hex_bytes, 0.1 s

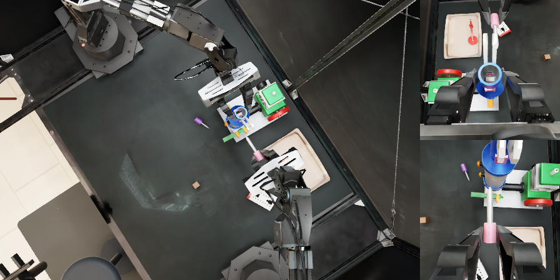R 129 840 -13, -17 93 33, 84 -4 54, 15. L 77 808 100, 32 76 -57, -87 1 -48, 32. Camera 1059, 0 100 4, 100 0 0

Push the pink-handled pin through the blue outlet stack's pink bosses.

7F880E8017F5800820FFF800800800800800800FFF
